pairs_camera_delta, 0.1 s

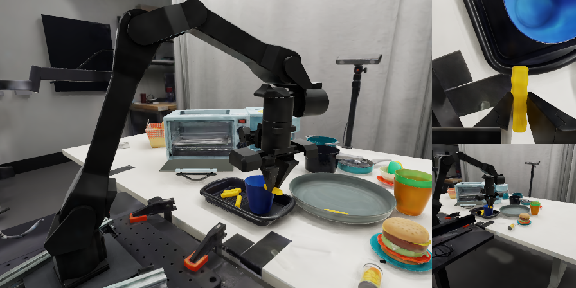R 121 90 524, 0 95 30, 90 -14 41, 8. Camera 332, -3 -97 -26

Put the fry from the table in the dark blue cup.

position x=-8 y=-30 z=+67 rotation rx=-2.4 ry=-3.2 rz=-2.3 grip=-6
